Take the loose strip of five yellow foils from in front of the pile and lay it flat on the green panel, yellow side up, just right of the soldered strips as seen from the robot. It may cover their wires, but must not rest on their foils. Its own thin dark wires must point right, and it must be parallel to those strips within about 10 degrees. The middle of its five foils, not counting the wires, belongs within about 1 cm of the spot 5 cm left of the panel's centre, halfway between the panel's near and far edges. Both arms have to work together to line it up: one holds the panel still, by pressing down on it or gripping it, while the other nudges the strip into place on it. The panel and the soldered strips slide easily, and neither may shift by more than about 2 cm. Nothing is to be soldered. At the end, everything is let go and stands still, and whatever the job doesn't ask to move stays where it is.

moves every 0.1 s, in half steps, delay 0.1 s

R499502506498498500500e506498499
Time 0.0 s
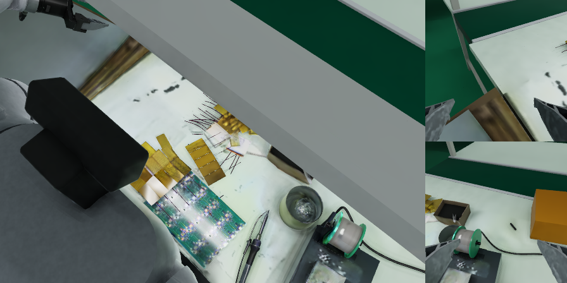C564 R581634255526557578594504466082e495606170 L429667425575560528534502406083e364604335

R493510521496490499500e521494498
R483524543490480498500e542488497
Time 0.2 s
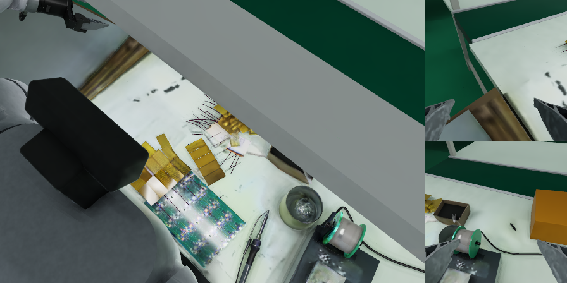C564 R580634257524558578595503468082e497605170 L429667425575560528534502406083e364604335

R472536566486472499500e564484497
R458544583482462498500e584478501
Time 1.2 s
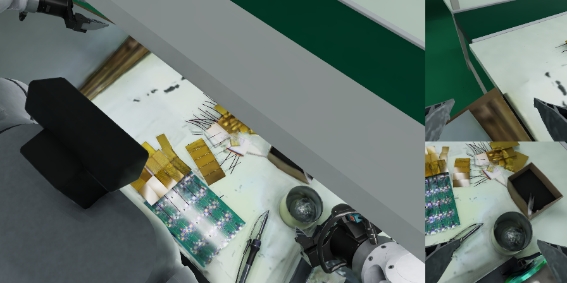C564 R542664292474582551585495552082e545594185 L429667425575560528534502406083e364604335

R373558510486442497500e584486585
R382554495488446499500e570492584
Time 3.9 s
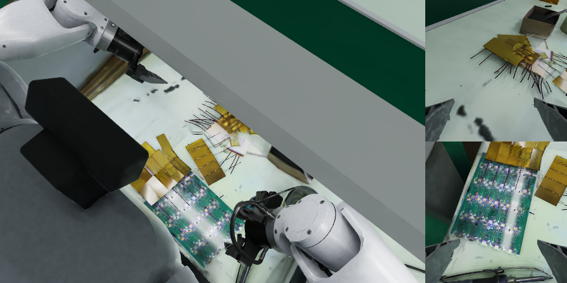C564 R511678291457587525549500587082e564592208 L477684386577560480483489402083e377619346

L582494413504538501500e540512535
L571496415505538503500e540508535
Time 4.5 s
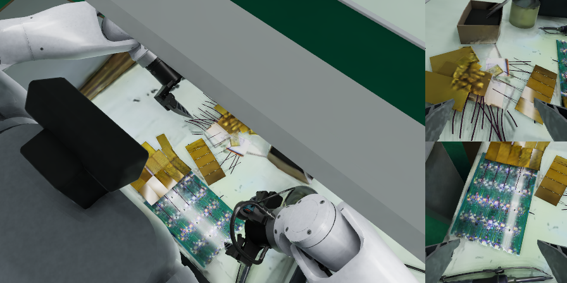C564 R511678291457587525549500587082e564592208 L495684361561566456446494416083e388620357

L518498443515534507500e536484532
L511498449515532507500e534480532
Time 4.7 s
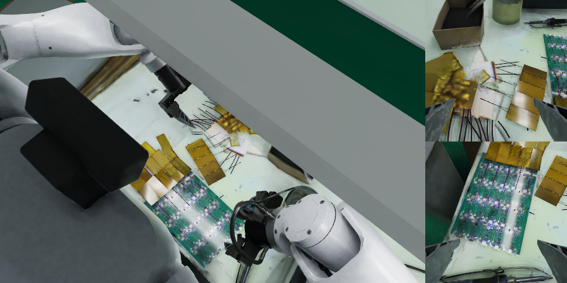C564 R511678291457587525549500587082e564592208 L496684356555569454438496421083e391619360

L503502458514530509500e533478529
L497504467516528510500e529478527
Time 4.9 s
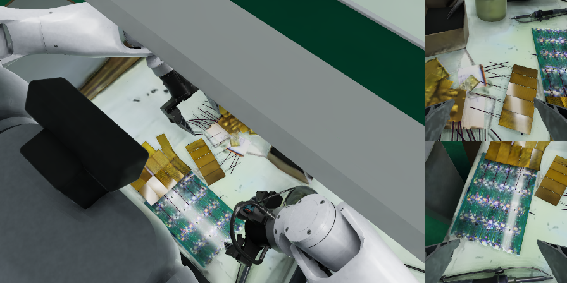C564 R511678291457587525549500587082e564592208 L496685350545575451428498430083e395616363

L493504476517526508500e526476524
L490502481515522507500e522476521
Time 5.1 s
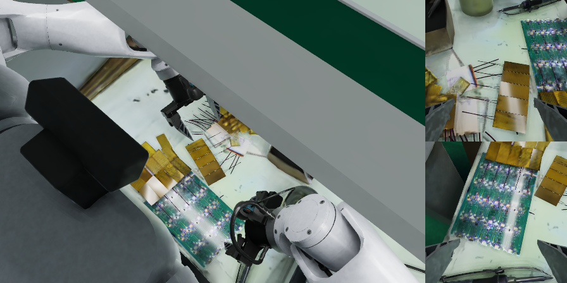C564 R511678291457587525549500587082e564592208 L495686348538579452422499437083e397614365

L488504487514520509500e521476519
L488504491512516509500e517478516
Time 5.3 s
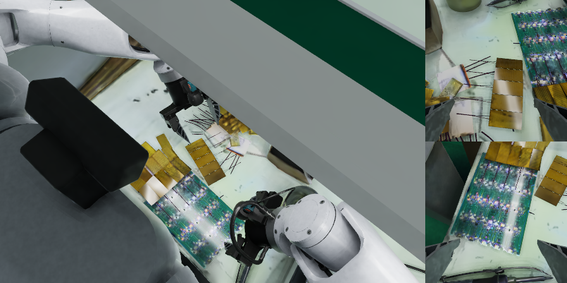C564 R511678291457587525549500587082e564592208 L494686346532582454418500443083e399611367

L489502496511514506500e512482511
L490502498509510504500e509484508
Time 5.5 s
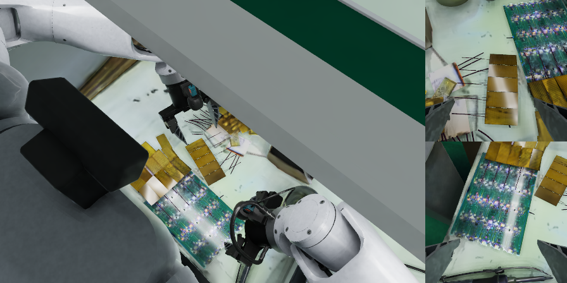C564 R511678291457587525549500587082e564592208 L493687346529584455416500446083e400610368

L494500499505508503500e507488506
L496500501503504503500e503492503
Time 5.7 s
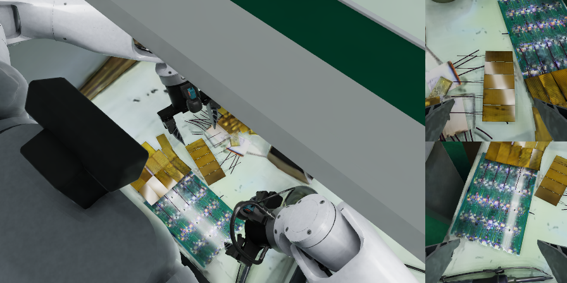C564 R511678291457587525549500587082e564592208 L492687346526586456414500449083e401608369

Le502498502
hold
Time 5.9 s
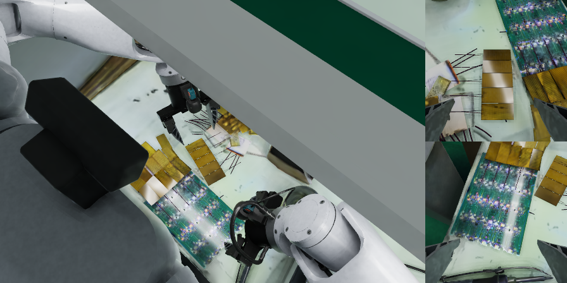C564 R511678291457587525549500587082e564592208 L491687346525587457414500449083e402608369

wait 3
L502522490500502500492
L504546480500502500492
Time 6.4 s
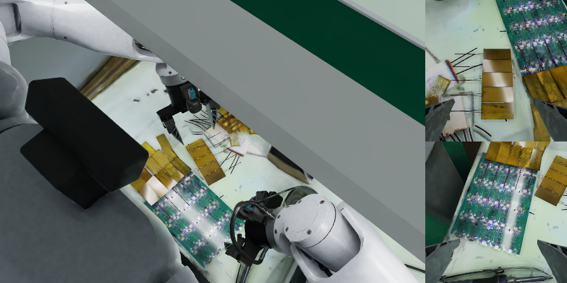C564 R511678291457587525549500587082e564592208 L492687346525587457414500449081e402608369

L500536482498500500495
L499532485498500500490
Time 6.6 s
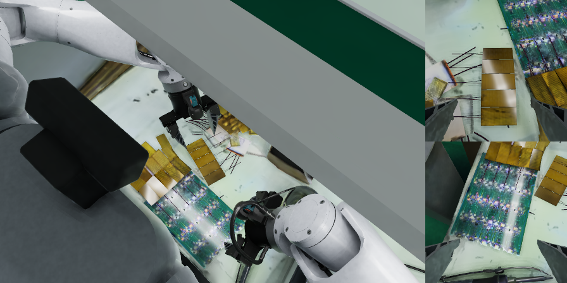C564 R511678291457587525549500587082e564592208 L492692344525587457413500450076e403610369

L501534488500500500490
L499538484500502502494
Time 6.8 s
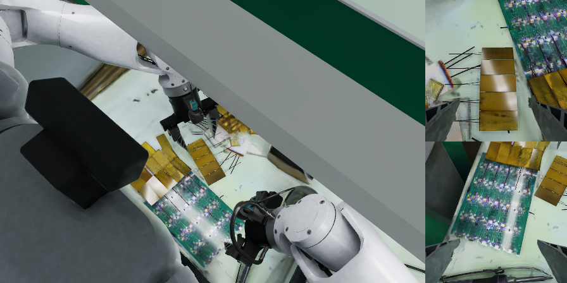C564 R511678291457587525549500587082e564592208 L493695343526587457414501450067e404612369

L498522489
L500518492
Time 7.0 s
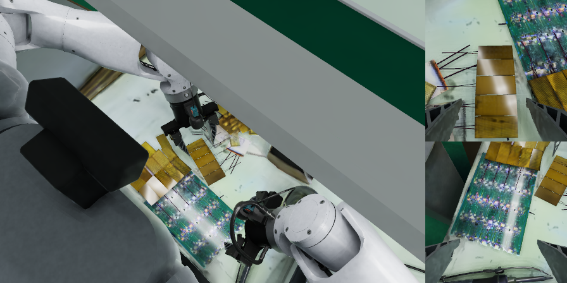C564 R511678291457587525549500587082e564592208 L493698341525587457413500450066e405613369

L502518492
L502520490
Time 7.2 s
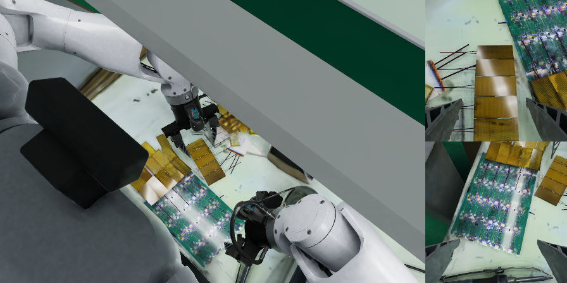C564 R511678291457587525549500587082e564592208 L493699341525587457413501450066e405613369

L501514494
L499512494
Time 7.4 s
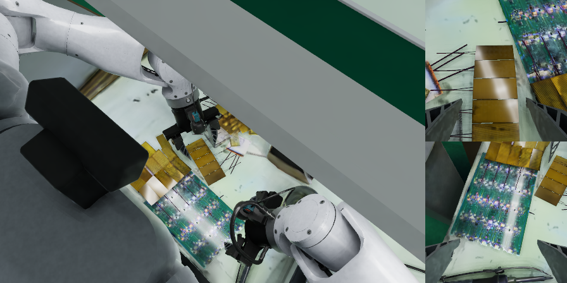C564 R511678291457587525549500587082e564592208 L493701340525587457413501450066e406614369

L499512494
L499512494
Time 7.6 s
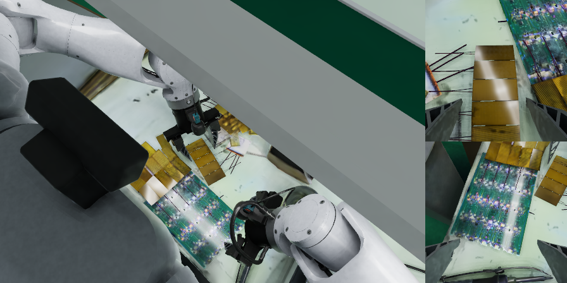C564 R511678291457587525549500587082e564592208 L494701340525587457413501450066e406615369

L501512494
L501512494
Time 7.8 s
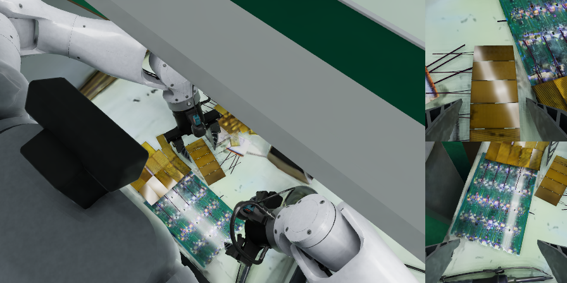C564 R511678291457587525549500587082e564592208 L494702339525587457413501450066e407615369

L499510496
L498506500
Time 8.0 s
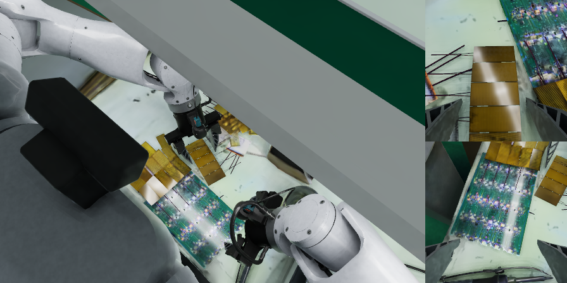C564 R511678291457587525549500587082e564592208 L494703339525587457413501451066e407616369

L498504500
hold
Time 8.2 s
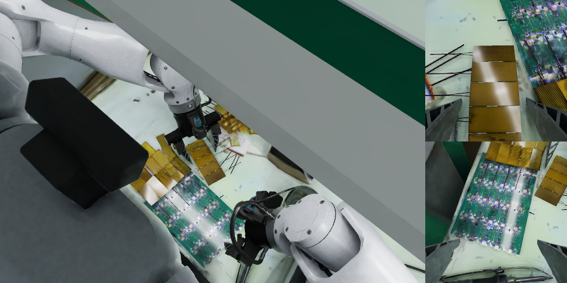C564 R511678291457587525549500587082e564592208 L494703339525587457413500450066e407616369

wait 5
L500500500500500500473
L500500500500500500473
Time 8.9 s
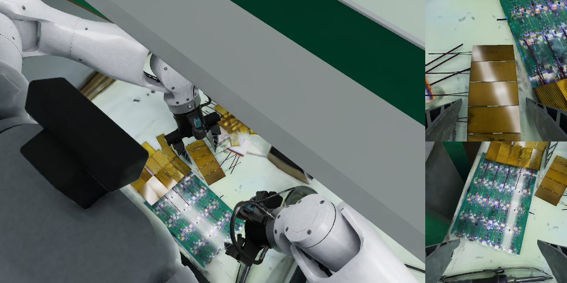C564 R511678291457587525549500587082e564592208 L494703339525587457413500450060e407616369

L500500500500500500485
L500500500500500500490
